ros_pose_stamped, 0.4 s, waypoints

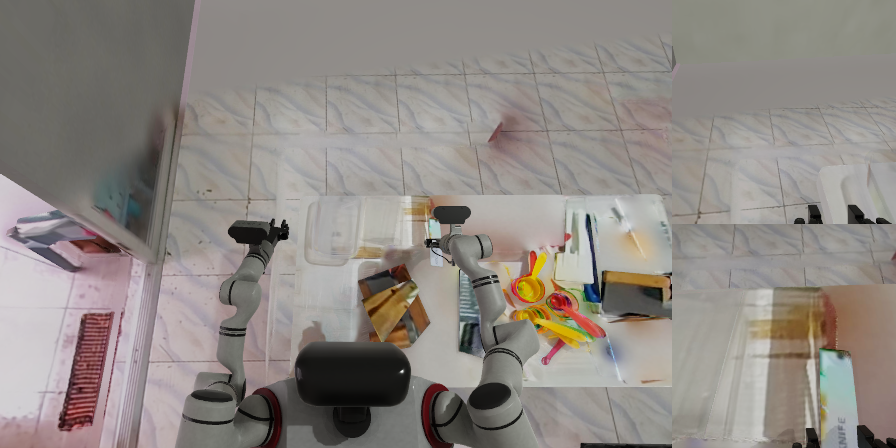R 462 -285 39, 37 3 -93, 2 -100 -3, 37. L 497 192 126, 76 -16 -63, -14 -99 8, 26. Camera 52 21 1254, 36 0 -93, -2 -100 -1
right_pose: {position: {x: 0.4622, y: -0.2851, z: 0.0391}, orientation: {x: -0.982, y: -0.009, z: -0.188, w: 0.016}}
right_gripper: {position: 0.0365}
left_pose: {position: {x: 0.4973, y: 0.1917, z: 0.1256}, orientation: {x: 0.902, y: -0.047, z: 0.424, w: 0.067}}
left_gripper: {position: 0.0261}

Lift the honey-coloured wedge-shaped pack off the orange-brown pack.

right_pose: {position: {x: 0.4241, y: -0.2673, z: 0.0489}, orientation: {x: -0.987, y: -0.061, z: -0.122, w: 0.079}}
right_gripper: {position: 0.0355}
left_pose: {position: {x: 0.4152, y: 0.1164, z: 0.1061}, orientation: {x: 0.935, y: 0.024, z: 0.325, w: 0.139}}
left_gripper: {position: 0.0252}
